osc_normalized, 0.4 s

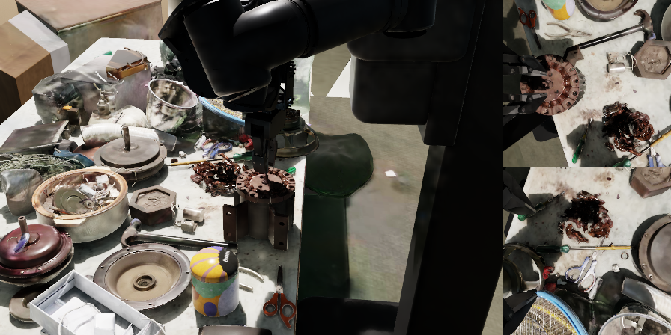R 293 -202 130, 4 1 -100, 32 -95 0, 107. L 213 92 161, 0 0 -100, -35 -94 0, 29. Camera 150 1083 741, 8 -86 -51, -100 -9 0

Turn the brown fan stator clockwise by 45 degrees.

[0.000, 0.000, 0.000, 0.000, 0.000, 0.000, -1.00, -0.005, -0.005, -0.060, 0.001, -0.006, -0.001, 0.55]
